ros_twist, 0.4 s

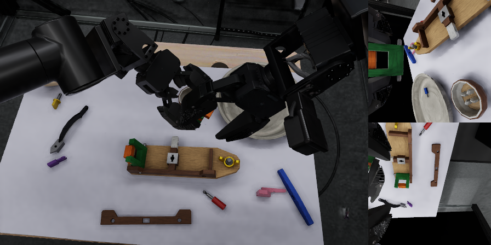R 362 9 259, -25 62 -75, -2 77 64, 76. L 440 -2 182, -31 -74 -60, 90 -43 6, 55. Camera 155 21 759, 41 3 -91, 7 -100 0

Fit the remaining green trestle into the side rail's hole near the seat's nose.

right_twist: {linear: {x: 0.023, y: -0.012, z: -0.001}, angular: {x: 0.00, y: 0.36, z: -0.64}}
right_gripper: {position: 0.076}
left_twist: {linear: {x: 0.000, y: 0.000, z: 0.000}, angular: {x: 0.00, y: 0.00, z: 0.00}}
left_gripper: {position: 0.014}
